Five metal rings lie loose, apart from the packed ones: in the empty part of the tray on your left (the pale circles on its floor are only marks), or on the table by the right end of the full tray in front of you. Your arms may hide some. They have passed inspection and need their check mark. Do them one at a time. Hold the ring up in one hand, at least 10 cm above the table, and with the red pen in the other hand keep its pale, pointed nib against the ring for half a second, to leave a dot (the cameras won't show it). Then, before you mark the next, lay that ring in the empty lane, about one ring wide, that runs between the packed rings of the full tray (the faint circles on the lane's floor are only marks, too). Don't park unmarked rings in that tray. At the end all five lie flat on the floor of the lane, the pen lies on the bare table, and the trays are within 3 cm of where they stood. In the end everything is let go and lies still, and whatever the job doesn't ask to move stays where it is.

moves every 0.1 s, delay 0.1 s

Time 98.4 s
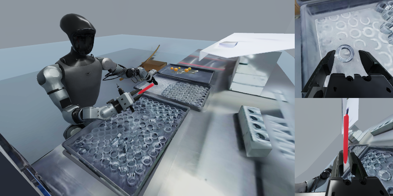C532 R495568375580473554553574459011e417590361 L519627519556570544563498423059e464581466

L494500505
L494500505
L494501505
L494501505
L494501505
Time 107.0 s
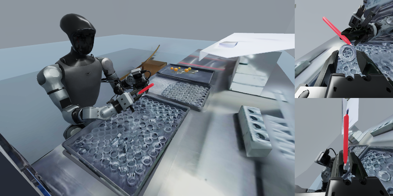C532 R496568374580473554553574459011e416590361 L492577381505509401404528497042e455599442

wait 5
L501502504
L503505508
R492504498495500500490 L500526515511499505490
R484507494490500500490 L497545521523497511490
R462512488478499498490 L493561523535495515490
R446516485469497497490 L491565521540493517490
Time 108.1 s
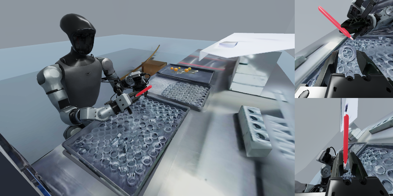C532 R492571374580480557552572454011e412591359 L490585385503524403403523503042e454599446

R433520484461496497490 L489563519539493517490
R430519485459494496490 L490560519537493517490
R428519484458494496490 L494545516528494512490
R430517481457494495490 L497533514520494509490
R431516480458492498490 L500519511511495505490
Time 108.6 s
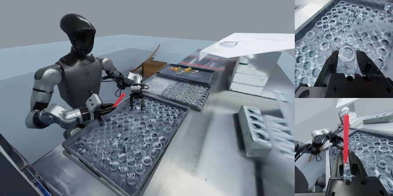C532 R461585367574517565555539426011e385586350 L484607390497567426400502505042e459594452

R431517477457490501490 L504510509506495502490
R433516473459487507490 L507505508504495500490
R433516470460485513490 L507504507503495500490
R435519467462484518490 L507503507502496500490
R435523466463484521490 L507503507502496500490
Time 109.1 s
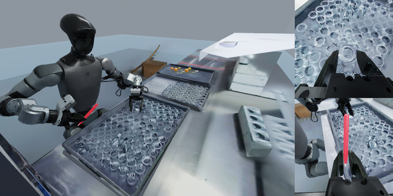C532 R429596359556561556567507426011e361571353 L483610391495571430400498504042e460594452

R443528468468486520490 L507503507502496500490
R449532470471488519490e486470509 L507503507502496500490
R464526477479492514490e491472504 L507503507502496500490
R476519484485493509490 L507503507502496500490
R491508489492497503490 L507503507502496500490
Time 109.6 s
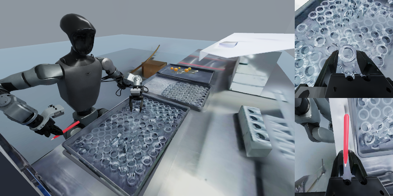C532 R407609350526590534578501437011e354559358 L483610391495571430400498505042e460594452

R494503493496498502490 L507503507502496500490
R496500495 L505503506502496500490
R496499495 L504502504501497500490
R497499496 L502501502
R497499496 L502500501
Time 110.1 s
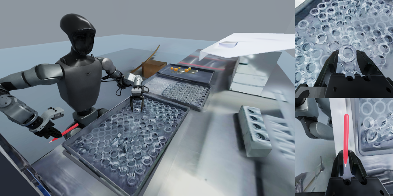C532 R406610349525592531579500439011e353559358 L484610392497572431400498502042e460594452

R497499496
R497499496
R497499496
R497499496
R497499495
R498498496
R498499497
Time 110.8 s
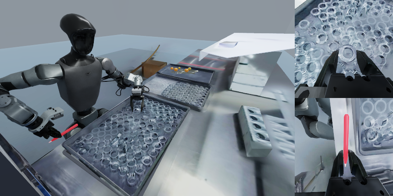C532 R406610349524592530580499439011e353558358 L485610392498572431400498501042e460594453

R498499498
R499499498
R499500498
R499500499
R498500499
R498500499
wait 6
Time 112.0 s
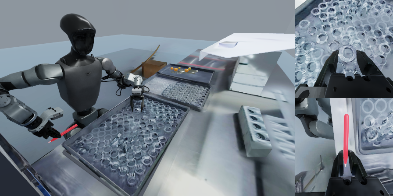C532 R405610348524592530580499440011e353558358 L485610392498572431400498501042e460594453

hold
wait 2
R500505500 L499505500
R500510500 L498510501
R500524500 L498513500
R500535500e506506493 L499513499
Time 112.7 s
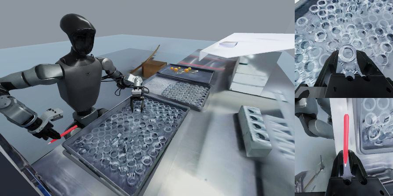C532 R405613348523593529579499439011e354559357 L484613393498573431400498501042e459595453

R499540502e507510493 L500512498
R497539503 L500511498
R498528504 L500506498
R496519504 L499503499
R498509503
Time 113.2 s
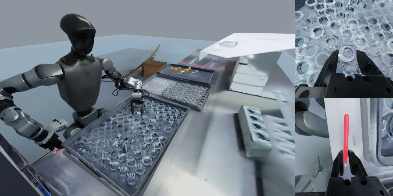C532 R405626348523593529579499439011e356563355 L485617393498573431400498500042e456596453

R500504502 L498500499
R501501502 L499500498
R501501502 L499500499
R501501502 L499500499
R501501502 L498499498
R500501502 L498499498
R500501502 L498499498
L498499498
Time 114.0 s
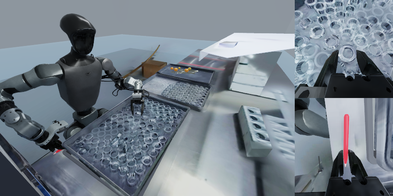C532 R405628348523593530580500439011e356564355 L485618393498573431400498500042e456596454

L498499498
hold
hold
hold
R501501501500500500516 L500500499500500500514
R501501501500500500516 L500500499500500500507
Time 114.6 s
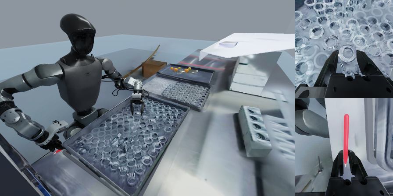C532 R405628348523593529580499439012e356564355 L484617393498573431400498501042e456596453

R500501501500500500513 L500500500500500500506
R498500502
R498500502
R498501502
R498501502
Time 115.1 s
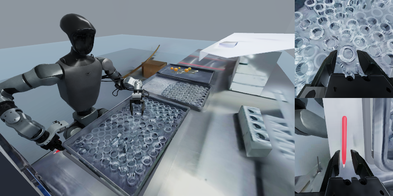C532 R406628347524593528579498439026e356564355 L484617393498572431400498501050e456596453

R498501502 L500496501
R498500502 L500492500
R498496502 L500483501
R499493502 L500476501
R501484501 L495467506495500500500
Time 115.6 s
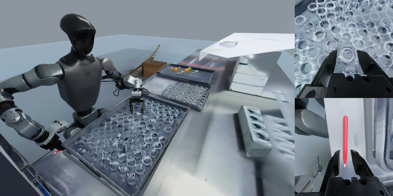C532 R405628348523593529579499439026e356563355 L485613392499572431400499501050e457595453

R503477500 L489462509489500501500
R502461503502500498500 L488467510488500501500
R502448505504500496500 L490475507490501501500
R502444509506499493500 L494487504495501501500
R504446511507499491500 L496494501
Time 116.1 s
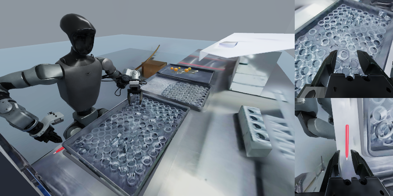C532 R403614349524592532579501438026e353557358 L482601396500563423400499500050e458594455

R503460511507499492500 L498499500
R503471508505498494500e497482504 Le502496506
R502485504503499496500e499484500 Le502496506
R503492502
R504496499
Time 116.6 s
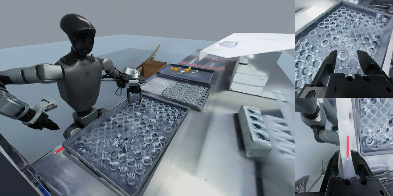C532 R403601353530587540580500440026e351551361 L481600396499562422400499501050e458593456

R502498500
R501498500
R501498500
R501498499
hold
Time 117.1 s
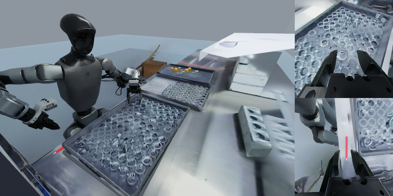C532 R404601353531587539580499440026e351551361 L481600396498562422400498501050e458593457

hold
hold
hold
hold
hold
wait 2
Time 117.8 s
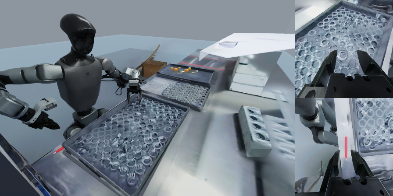C532 R404600353532586539580498439026e351551361 L481600396498562422400498501050e458593457

hold
hold
hold
hold
hold
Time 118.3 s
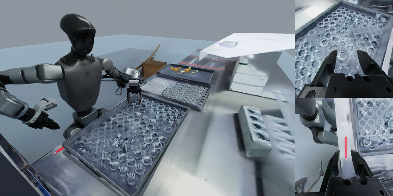C532 R404600353532586539580498439026e351551361 L481600396498562422400498501050e458593457

done
